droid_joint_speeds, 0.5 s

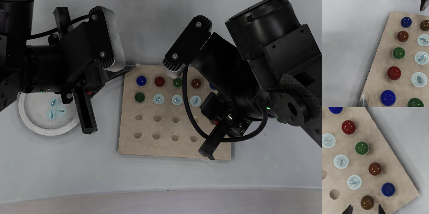R joints 28 107 81 -39 -9 -23, 377 -66 39, 26 33 -91, 80 -60 1, 21. L joints -15 117 74 -6 46 45, 431 51 17, 21 -82 -53, -97 -24 -2, 0. Camera 162 6 691, 30 0 -95, -3 -100 -1

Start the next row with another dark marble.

[-0.26, -0.42, -0.51, 0.10, 0.03, 0.09, 0.77, 0.00, 0.00, 0.00, 0.00, 0.00, 0.00, 1.00]
